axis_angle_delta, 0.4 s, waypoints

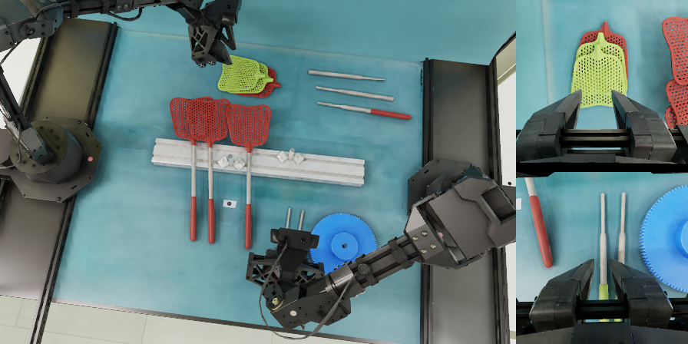R -158 -87 39, 55 0 -83, -3 -100 -2, 19. L 290 86 90, -5 -56 -83, -100 7 2, 35. Camera -239 -27 897, 29 2 -96, 11 -99 1

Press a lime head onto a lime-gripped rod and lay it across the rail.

right position: -0.1 -0.1 -0.9; rotation: -0.42 -0.42 -0.80 1.6; gripper: 1.8
left position: -0.1 -3.9 -1.6; rotation: -0.96 -0.15 0.25 3.7; gripper: 1.9
